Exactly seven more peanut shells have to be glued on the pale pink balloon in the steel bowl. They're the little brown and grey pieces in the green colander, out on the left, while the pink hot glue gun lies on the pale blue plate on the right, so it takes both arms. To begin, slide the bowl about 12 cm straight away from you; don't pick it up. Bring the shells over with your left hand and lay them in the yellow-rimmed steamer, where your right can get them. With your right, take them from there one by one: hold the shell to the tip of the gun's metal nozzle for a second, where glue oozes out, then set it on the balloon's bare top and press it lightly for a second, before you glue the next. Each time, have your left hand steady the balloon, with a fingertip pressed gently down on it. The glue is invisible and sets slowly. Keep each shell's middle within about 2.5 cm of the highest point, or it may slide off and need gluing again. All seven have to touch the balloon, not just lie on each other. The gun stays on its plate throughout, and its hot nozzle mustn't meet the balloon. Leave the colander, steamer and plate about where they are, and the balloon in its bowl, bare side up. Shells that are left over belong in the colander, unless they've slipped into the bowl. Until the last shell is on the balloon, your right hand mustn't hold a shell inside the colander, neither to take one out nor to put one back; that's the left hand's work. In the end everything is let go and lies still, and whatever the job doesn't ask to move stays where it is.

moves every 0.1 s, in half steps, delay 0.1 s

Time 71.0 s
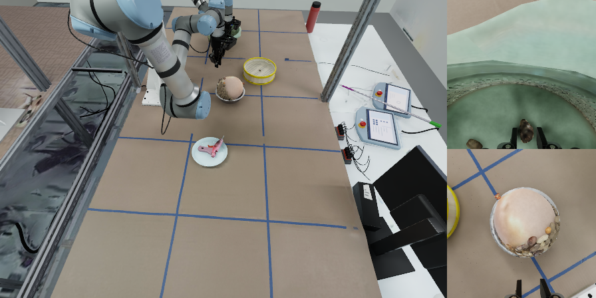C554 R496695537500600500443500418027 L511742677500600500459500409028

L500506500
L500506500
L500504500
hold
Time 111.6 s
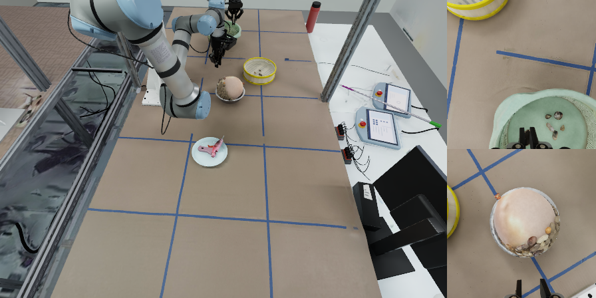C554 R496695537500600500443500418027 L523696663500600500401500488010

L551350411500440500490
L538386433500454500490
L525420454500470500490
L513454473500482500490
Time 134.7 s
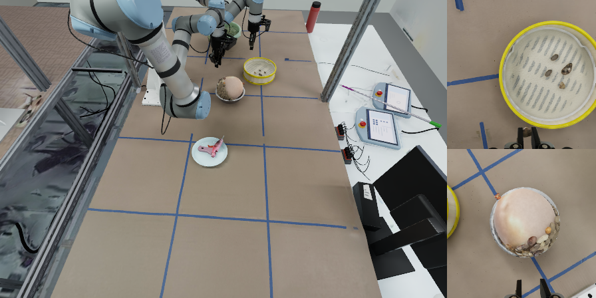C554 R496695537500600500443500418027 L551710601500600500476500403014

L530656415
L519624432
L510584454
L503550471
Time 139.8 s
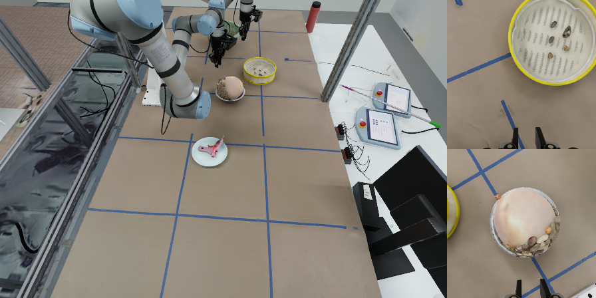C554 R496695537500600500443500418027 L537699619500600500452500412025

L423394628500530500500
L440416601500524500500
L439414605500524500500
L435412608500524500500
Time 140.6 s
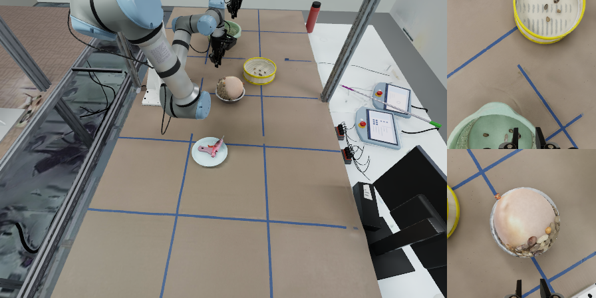C554 R496695537500600500443500418027 L521677647500600500434500425025

L475466540498510499500
L488482519
L496492509
L499496504
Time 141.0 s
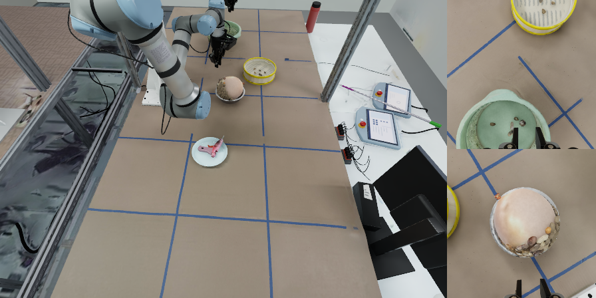C554 R496695537500600500443500418027 L517672653500600500430500429025

hold
hold
hold
L502508501
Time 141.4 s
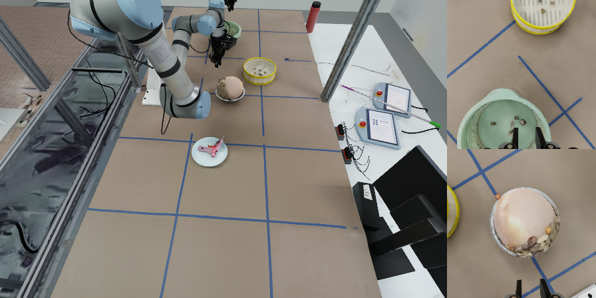C554 R496695537500600500443500418027 L516671654500600500430500429025

L506526502
L508554507502500501500
L509592514
L506626524
L499658534504500501500
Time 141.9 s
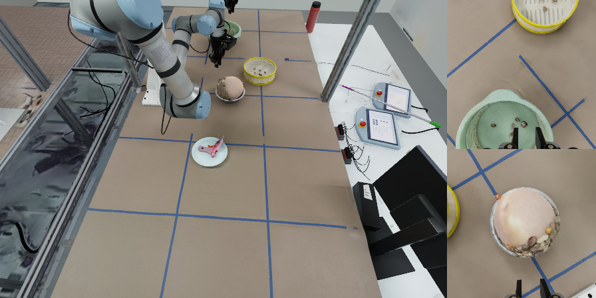C554 R496695537500600500443500418027 L518678655500600500430500429025

L490684548
L473700562
L457708575
L441708588
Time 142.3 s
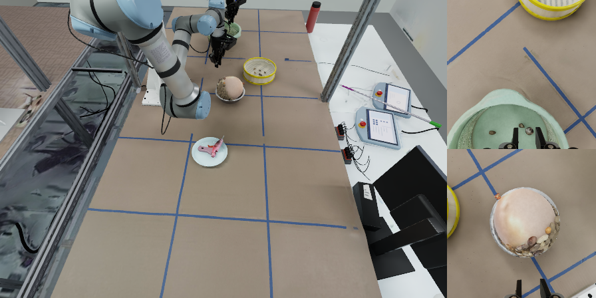C554 R496695537500600500443500418027 L516700661500600501430501429025

L428698598
L419680605
L415656606498500499500
L417630600
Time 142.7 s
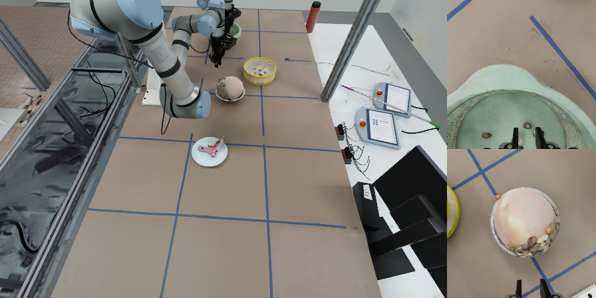C554 R496695537500600500443500418027 L508723672500600501430501429025

L426600589
L443572568
L462546545
L476526527
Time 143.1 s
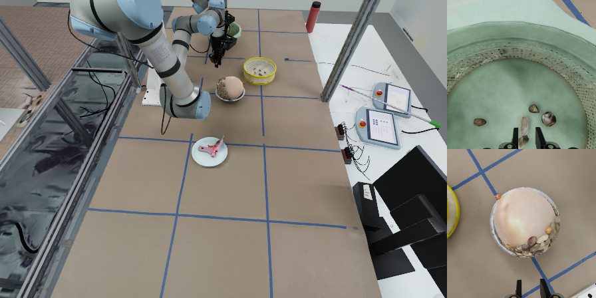C554 R496695537500600500443500418027 L500734682500600500430500429025

L488514514
L493508508
L496506505
L497504503
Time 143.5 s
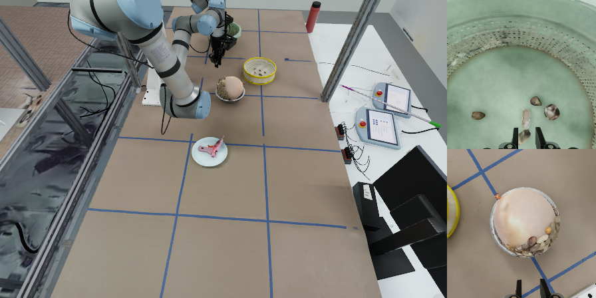C554 R496695537500600500443500418027 L499736683500600500430500429025

L497504501
hold
hold
hold
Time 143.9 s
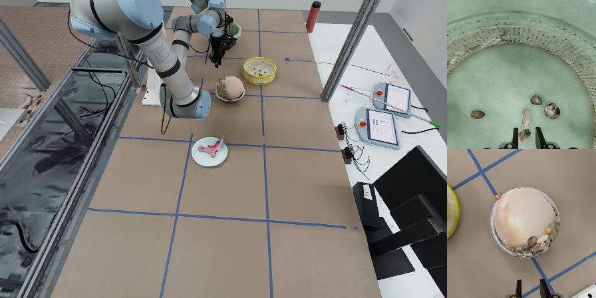C554 R496695537500600500443500418027 L498736684500600500430500429025

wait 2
L503504497
L507508494
L509512493
L510514491
L510514491
L510514491
L508512490
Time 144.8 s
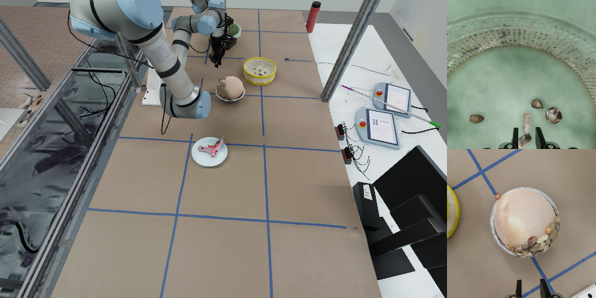C554 R496695537500600500443500418027 L500738683500600500430500429025

L507512492
L504512495
L503512497
L501512496
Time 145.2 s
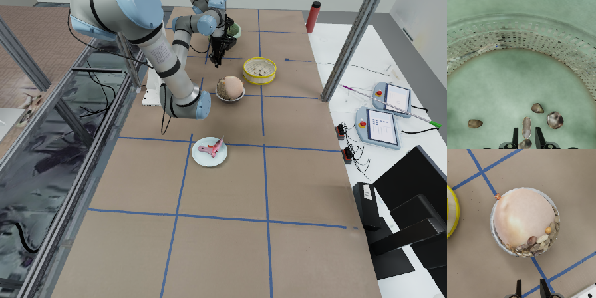C554 R496695537500600500443500418027 L500739682500600501430500429025

L501510496
L501510496
L501508496
L501508498
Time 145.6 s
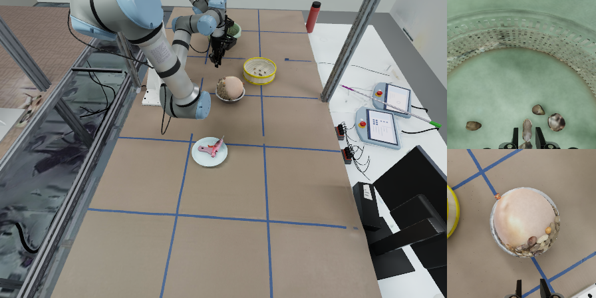C554 R496695537500600500443500418027 L500741682500600501430500429025

L501508498
L501508498
L501508498
L501506496
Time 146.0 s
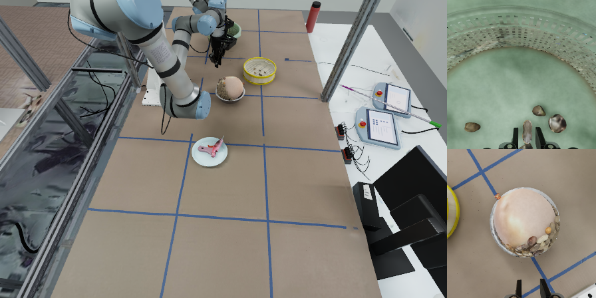C554 R496695537500600500443500418027 L500742682500600501430500429025

L501506496
L501506496
L501506498
L501506498
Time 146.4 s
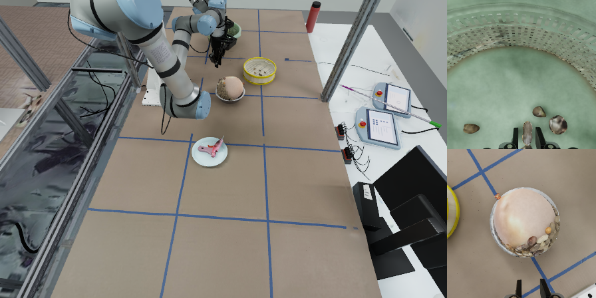C554 R496695537500600500443500418027 L500742682500600501430500429025

L501506498
L501504498
L501504496
hold
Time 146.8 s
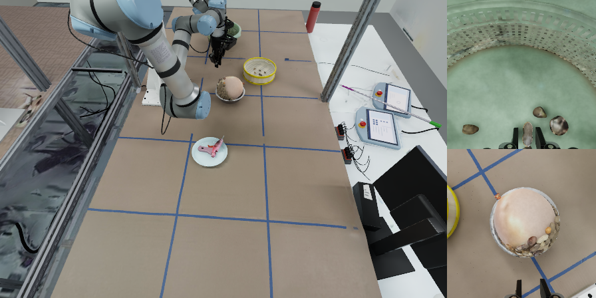C554 R496695537500600500443500418027 L500743682500600501430500429025

hold
hold
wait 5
L499498502500498500475
L499498502500498500475
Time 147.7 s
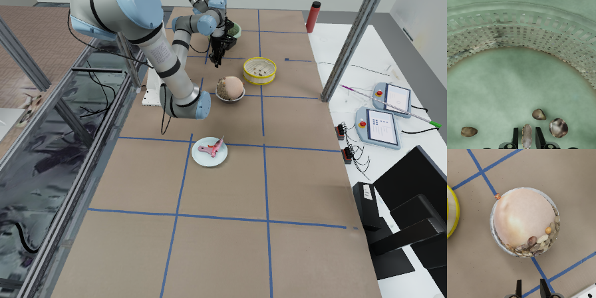C554 R496695537500600500443500418027 L500743682500600500430500429025

L499498502500498500475
hold
L499498502500500500488
L500500500500500500488
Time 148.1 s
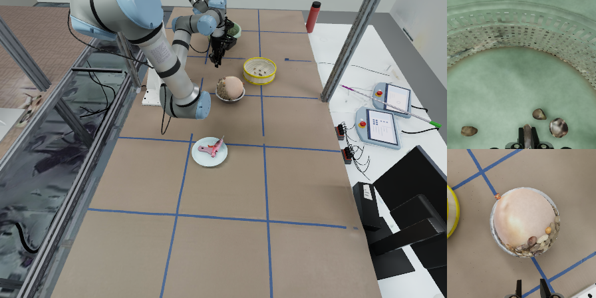C554 R496695537500600500443500418027 L500743682500600500430500428012

L500500500500500500488
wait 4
L502466501
L500432500
L503388499
L504354495
L523344470500504500490
L541344447500508500490
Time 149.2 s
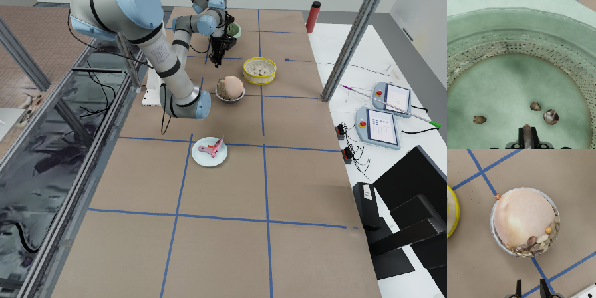C554 R496695537500600500443500418027 L501732681500600500430500428012

L562356419500512500490
L579366400500516500490
L566402416500512500490
L571406410500514500490
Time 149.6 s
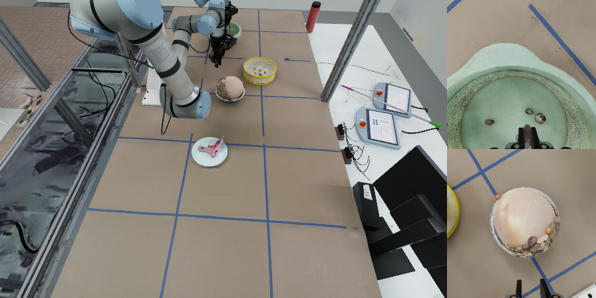C554 R496695537500600500443500418027 L509713672500600500427500432012

L575408405500514500490
L584402392500516500490
L592394384500516500490
L571416408500514500490
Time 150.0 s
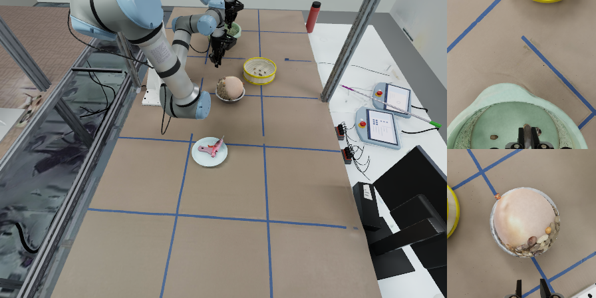C554 R496695537500600500443500418027 L518702660500600500423500436012

L575414405500514500490
L576412401500514500490
L584404392500516500490
L593396382500516500490
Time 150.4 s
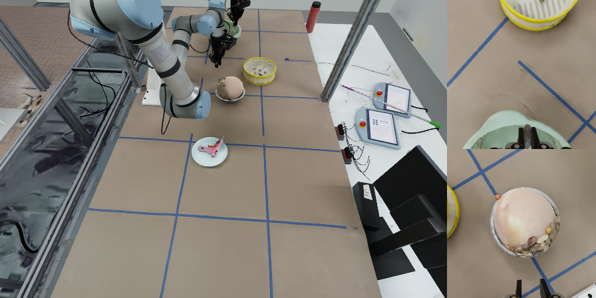C554 R496695537500600500443500418027 L527692648500600500419500441012

L573418409500514500490
L574416407500514500490
L577414406500514500490
L560432425500510500490
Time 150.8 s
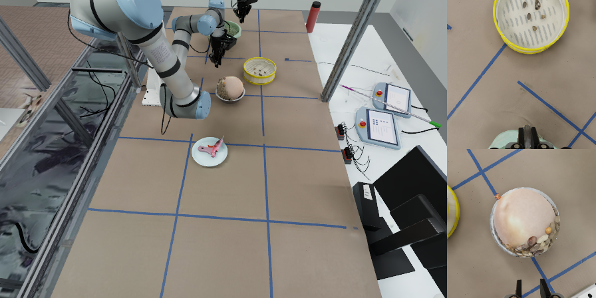C554 R496695537500600500443500418027 L536682637500600500416500446012

L543450446500508500490
L526470467
L513484484
L507492492
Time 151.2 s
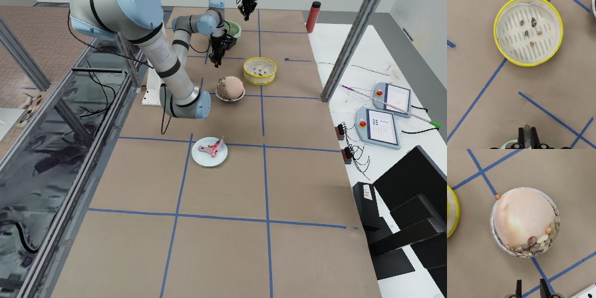C554 R496695537500600500443500418027 L541675630500600500414500449012

L503496497
hold
hold
hold
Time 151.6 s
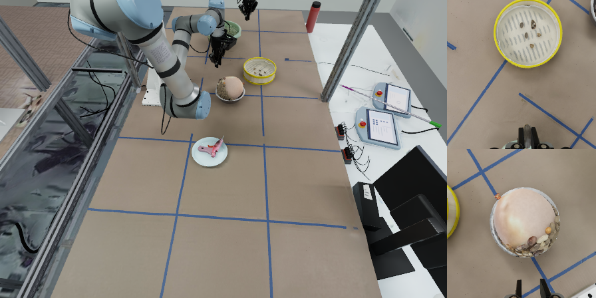C554 R496695537500600500443500418027 L542674629500600500414500449012

hold
L506510496
L527530481
L556562458
L585600428
L610638402
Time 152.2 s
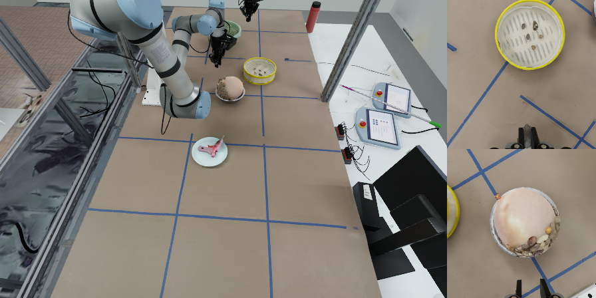C554 R496695537500600500443500418027 L546679627500600500414500449012

L626672380
L629698362
L598658389
L588668382
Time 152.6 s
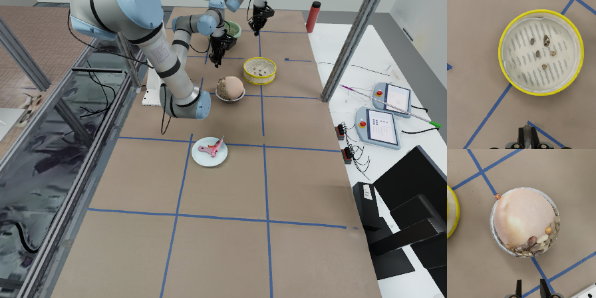C554 R496695537500600500443500418027 L560696615500600500414500449012

L576670380
L570678375
L557674379
L541652392
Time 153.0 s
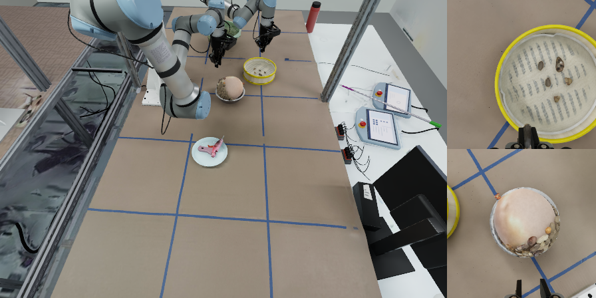C554 R496695537500600500443500418027 L570716601500600500414500449012

L527618416
L514578443
L505546465
L501524481
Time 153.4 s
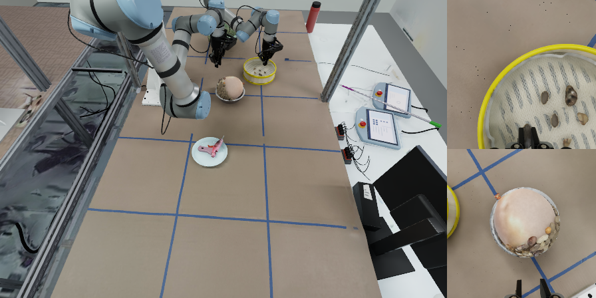C554 R496695537500600500443500418027 L575731590500600500414500449012

L498512488
L499506493
L498504495
L497504497
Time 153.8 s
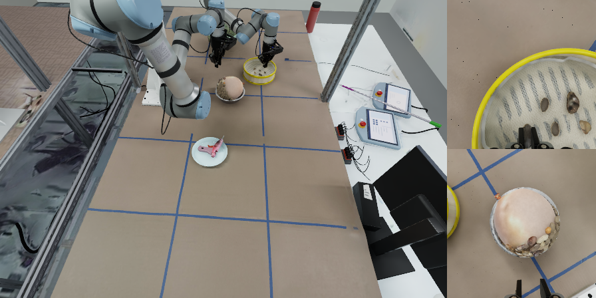C554 R496695537500600500443500418027 L575733589500600500414500449012

L497502497
hold
hold
hold
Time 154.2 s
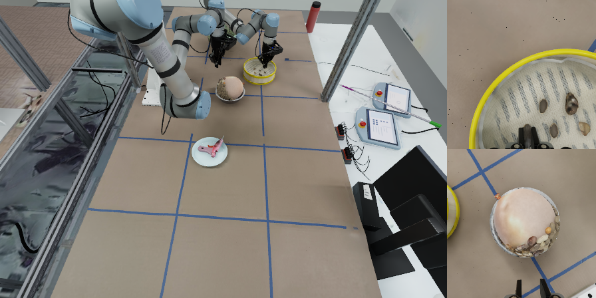C554 R496695537500600500443500418027 L574734588500600500414500449012

hold
L500510500
L499522497
L499522497
L499520497500500500514
L501512498500500500514
L500508500500500500514
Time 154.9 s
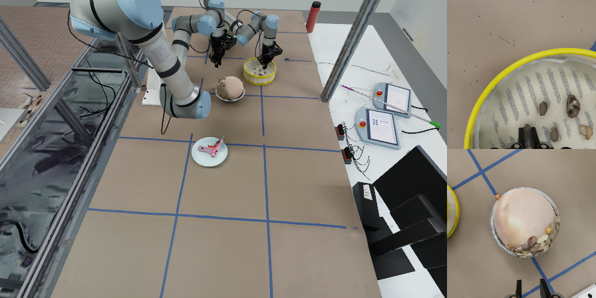C554 R496695537500600500443500418027 L574736588500600500414500449012

L500504500500500500514
L500502500500500500508
hold
hold
